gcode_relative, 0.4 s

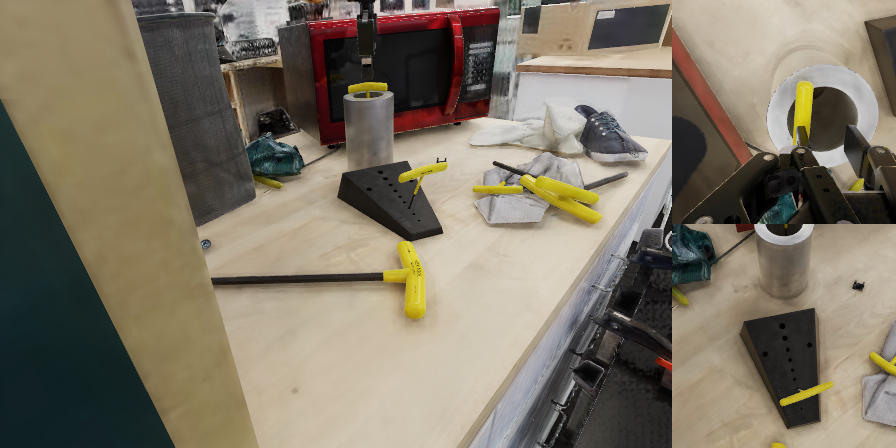R 698 9 200, 3 0 -100, -61 79 -1, 32. Camera 207 577 293, 64 -59 -50, -71 -70 -8

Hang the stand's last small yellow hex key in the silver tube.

G91 G1 X-86.5 Y56.5 Z-15.1 A-4.8 B-5.2 C11.3 S31.6
